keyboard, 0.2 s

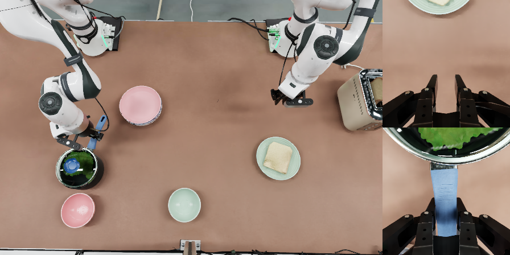R -424 976 296, 0 100 0, -93 0 35, 28. L 378 879 424, 0 100 0, -100 0 0, 28. Camera 1055, 0 94 33, 100 0 0

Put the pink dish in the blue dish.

R> a12 w4 q5 x28 L> x1
